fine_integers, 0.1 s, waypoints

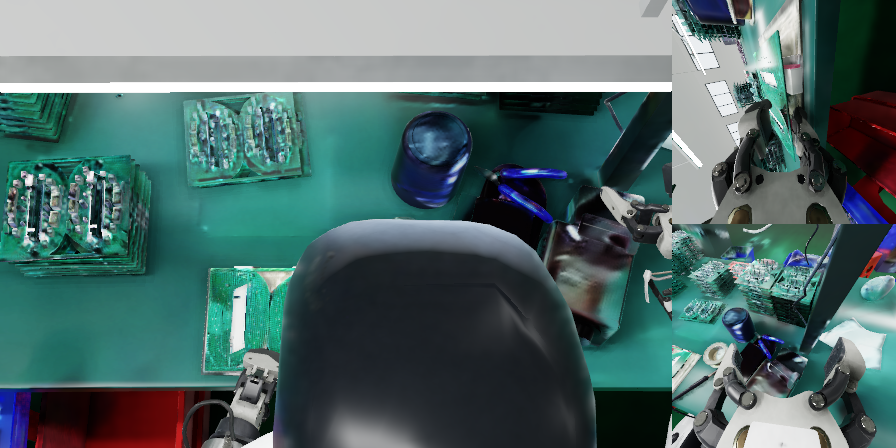R 452 -349 279, 92 25 -29, 27 -96 2, 120. L 274 129 30, 87 -27 -42, -40 12 -91, 26. Camera 8 33 1194, 38 0 -92, 0 -100 0
45187,-34914,27890,-23845,-3518,-17797,12020,27410,12867,2980,-13192,17788,-11444,2597

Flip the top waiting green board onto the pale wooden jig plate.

45187,-34914,27891,-23845,-3518,-17797,12020,24601,13779,3837,-13184,17791,-11381,2800
